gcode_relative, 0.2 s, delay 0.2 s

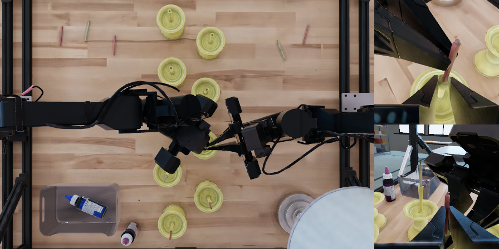R -55 -59 152, -30 95 -10, 95 31 5, 3. L -54 -43 114, -42 -62 -66, -84 55 2, 10. Camera -7 -5 852, 0 0 -100, 0 -100 0

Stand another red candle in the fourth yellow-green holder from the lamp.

T1 G91 G1 X-0.1 Y-0.2 Z-0.7 A0.0 B0.0 C0.0 S0.0
T2 G91 G1 X0.0 Y0.0 Z0.0 A0.0 B0.0 C0.0 S2.0
